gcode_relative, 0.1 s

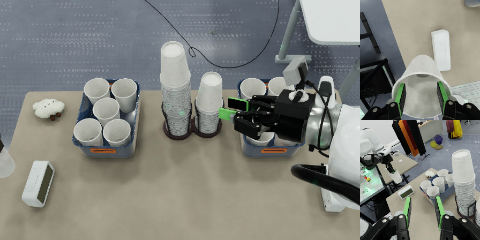R 427 -101 452, 44 86 -26, 79 -51 -33, 44. L 443 527 233, 0 1 -100, -22 -98 -1, 56. Camera 0 -4 1058, 55 1 -83, 0 -100 -2

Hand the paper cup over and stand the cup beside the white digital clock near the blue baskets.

T1 G91 G1 X0.0 Y0.0 Z0.0 A0.0 B0.0 C0.0 S44.1
T2 G91 G1 X0.5 Y0.5 Z-10.5 A0.7 B0.0 C-0.3 S56.9
